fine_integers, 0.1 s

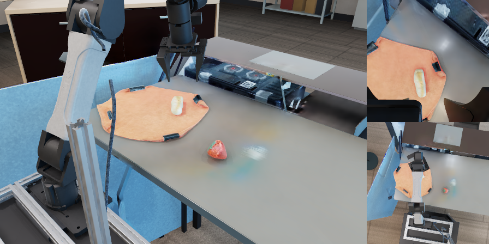R 404 45 101, 20 6 -98, 56 -82 7, 74. Camera -198 -525 442, 63 59 -50, 69 -73 0
40398,4506,10060,29757,9308,3271,7400

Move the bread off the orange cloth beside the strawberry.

38861,4981,8377,29768,11085,1154,7400
